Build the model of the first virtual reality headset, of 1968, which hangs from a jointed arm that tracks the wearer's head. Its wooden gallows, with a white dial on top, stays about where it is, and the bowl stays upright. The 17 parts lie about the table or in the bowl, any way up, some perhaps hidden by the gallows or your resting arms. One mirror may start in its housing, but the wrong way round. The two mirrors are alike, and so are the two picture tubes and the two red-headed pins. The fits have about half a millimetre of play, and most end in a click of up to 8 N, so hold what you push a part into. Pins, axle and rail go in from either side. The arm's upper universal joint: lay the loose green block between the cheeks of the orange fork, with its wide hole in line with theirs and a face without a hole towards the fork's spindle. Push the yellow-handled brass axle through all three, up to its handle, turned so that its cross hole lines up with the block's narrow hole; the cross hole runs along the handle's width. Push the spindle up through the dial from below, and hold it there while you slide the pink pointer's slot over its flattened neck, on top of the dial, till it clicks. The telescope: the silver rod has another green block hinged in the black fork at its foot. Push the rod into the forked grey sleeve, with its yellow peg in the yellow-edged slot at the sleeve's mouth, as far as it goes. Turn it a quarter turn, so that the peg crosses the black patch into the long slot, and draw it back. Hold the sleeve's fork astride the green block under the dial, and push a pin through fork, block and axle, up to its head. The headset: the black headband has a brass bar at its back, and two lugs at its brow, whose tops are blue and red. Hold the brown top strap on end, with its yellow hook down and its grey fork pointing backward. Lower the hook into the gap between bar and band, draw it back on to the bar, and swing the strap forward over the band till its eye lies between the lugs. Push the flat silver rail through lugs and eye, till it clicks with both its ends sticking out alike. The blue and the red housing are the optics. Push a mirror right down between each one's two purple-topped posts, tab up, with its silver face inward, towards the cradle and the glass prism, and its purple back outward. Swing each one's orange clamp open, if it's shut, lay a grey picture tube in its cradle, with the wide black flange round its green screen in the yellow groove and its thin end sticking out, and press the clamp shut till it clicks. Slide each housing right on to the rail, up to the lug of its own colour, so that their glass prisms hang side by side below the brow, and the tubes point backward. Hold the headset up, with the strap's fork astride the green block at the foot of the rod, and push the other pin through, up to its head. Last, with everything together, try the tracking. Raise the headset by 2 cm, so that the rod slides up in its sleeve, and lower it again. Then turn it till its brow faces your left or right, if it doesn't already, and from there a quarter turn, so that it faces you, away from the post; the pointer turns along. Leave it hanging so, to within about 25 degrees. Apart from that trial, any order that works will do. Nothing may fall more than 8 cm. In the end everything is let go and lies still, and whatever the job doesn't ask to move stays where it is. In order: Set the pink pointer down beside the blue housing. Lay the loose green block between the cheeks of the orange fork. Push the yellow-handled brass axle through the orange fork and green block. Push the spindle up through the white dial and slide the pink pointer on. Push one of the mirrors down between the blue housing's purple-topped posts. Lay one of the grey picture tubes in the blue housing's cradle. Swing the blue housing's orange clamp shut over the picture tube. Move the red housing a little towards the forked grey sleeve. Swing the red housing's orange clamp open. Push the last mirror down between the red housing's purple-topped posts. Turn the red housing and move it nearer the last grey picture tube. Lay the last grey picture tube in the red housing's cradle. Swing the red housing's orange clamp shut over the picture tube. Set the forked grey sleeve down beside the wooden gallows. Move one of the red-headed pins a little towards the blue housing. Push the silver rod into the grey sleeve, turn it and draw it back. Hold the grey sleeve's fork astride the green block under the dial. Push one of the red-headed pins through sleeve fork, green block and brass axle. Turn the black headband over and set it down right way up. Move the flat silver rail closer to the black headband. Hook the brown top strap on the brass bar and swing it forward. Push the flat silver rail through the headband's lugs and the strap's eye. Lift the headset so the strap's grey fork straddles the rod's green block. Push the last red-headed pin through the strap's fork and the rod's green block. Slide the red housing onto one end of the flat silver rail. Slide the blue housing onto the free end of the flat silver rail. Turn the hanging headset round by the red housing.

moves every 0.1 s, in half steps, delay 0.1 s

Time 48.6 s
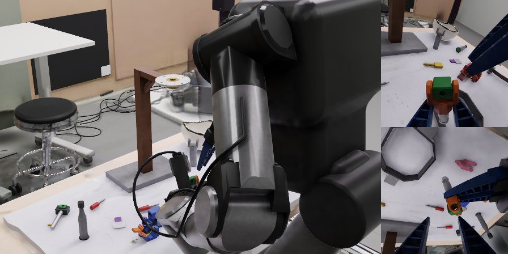C523 R507654542459591496461478411038e562574602 L503668538507521597594466501022e520612422

R514496518480534495500
R514496520480534495500
R513498522480534495500
R511498524482534496500
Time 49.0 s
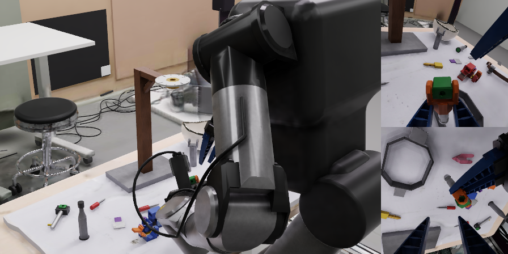C523 R509654545460591494442469425038e569575605 L503668538507521597594466501022e520612422

R511500524482536496500
R509502521482534498500
R509504523482534496500
R509504523480536495500e533498510
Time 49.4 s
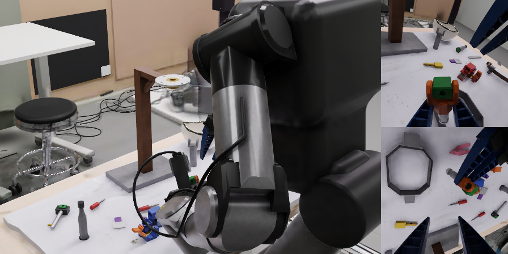C523 R511654551461592492423462449038e577576608 L503668538507521597594466501022e520612422

R507506527482536496500
R508510529482534496500
R507510527482536496500
R506512529485536494500
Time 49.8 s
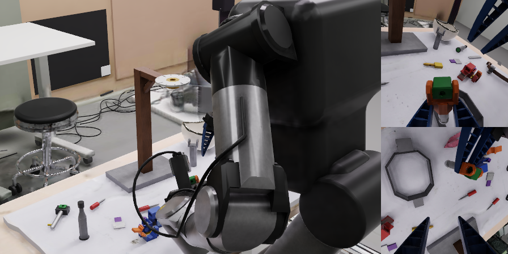C523 R512655556461592490412460476038e583576609 L503668538507521597594466501022e520612422

R502508516490520497500
R502510516490520497500
R501512520486528496500
R502510518490522497500
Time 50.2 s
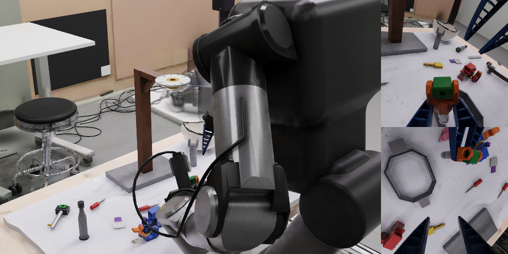C523 R513657560462592489408461496038e587578610 L503668538507521597594466501022e520612422

R502510518490522497500
R501514520486528496500
R501512520490522497500
R502514518490522497500
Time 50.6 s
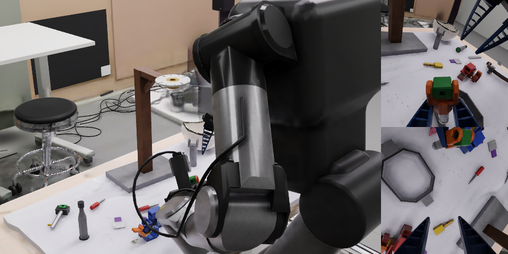C523 R513659563462592489408463512038e590579610 L503668538507521597594466501022e520612422

R499516520486526496500
R499514520490524497500
R499514520490524497500
R499518520488526496500
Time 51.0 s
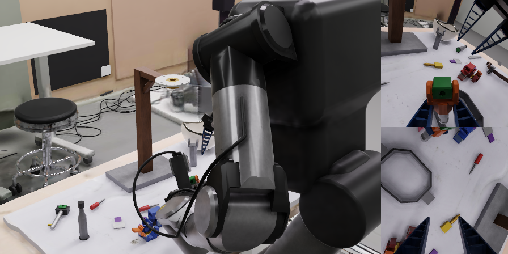C523 R513662568462592488411467532038e592580609 L503668538507521597594466501022e520612422

R499518520490524497500
R499518520490522497500
R497518520488524496500
R499518520490524497500
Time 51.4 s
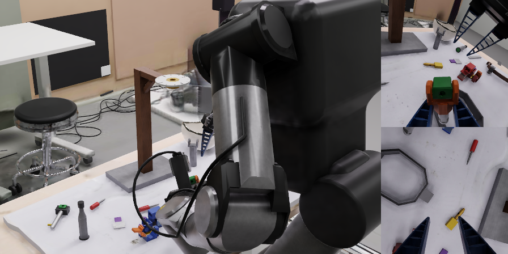C523 R512665571462592488416472547038e594582609 L503668538507521597594466501022e520612422

R500518518490524497500
R498520518490524497500
R498520518490524497500
R498520516488524496500
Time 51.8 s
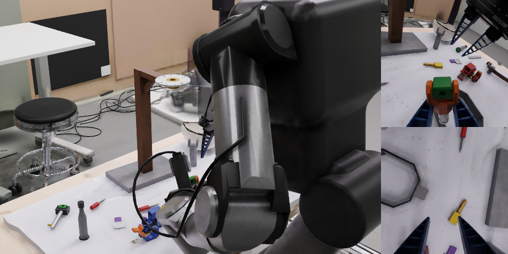C523 R512669576463592489427478564038e595584608 L503668538507521597594466501022e520612422

R498522516488524496500
R498522518490524497500
R498520516490524497500
R498520516490522497500
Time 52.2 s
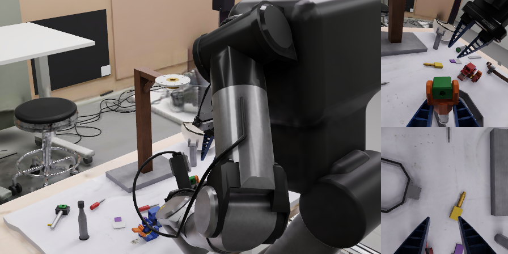C523 R511673580463592488439485578038e596586607 L503668538507521597594466501022e520612422

R498518514492520497500
R498516512494516497500
R499514510494514497500
R499512510494514497500
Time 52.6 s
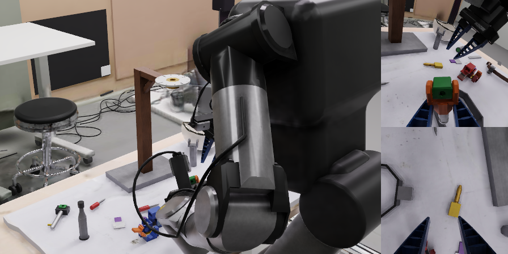C523 R511677583464593489449490585038e596588606 L503668538507521597594466501022e520612422

R499512508494514499500
R499512506494512499500
R501512506496510499500
R499508506496510499500
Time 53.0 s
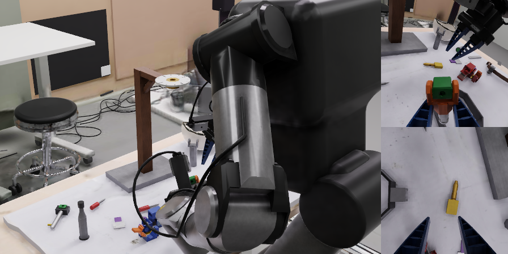C523 R511679585464592489455493589038e596589606 L503668538507521597594466501022e520612422

R499506504496508499500
R499506504496508499500
R500508502496508498500
R499508504496508498500
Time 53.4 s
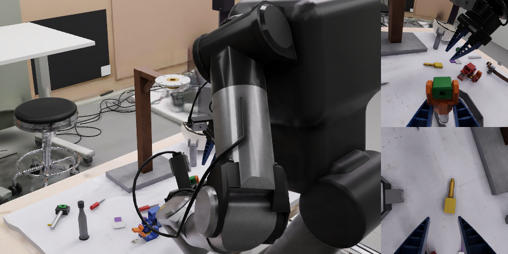C523 R511680586464593489461496592038e596590605 L503668538507521597594466501022e520612422

R499508504498508500500
R499508506498508500500
R499508504496508499500
R499508504496508499500
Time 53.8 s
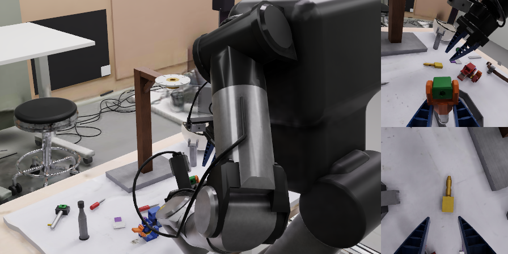C523 R511681588464593490466497594038e596591605 L503668538507521597594466501022e520612422

R499508504496508499500
R499508504496508499500
R500506502498506500500
R500504498
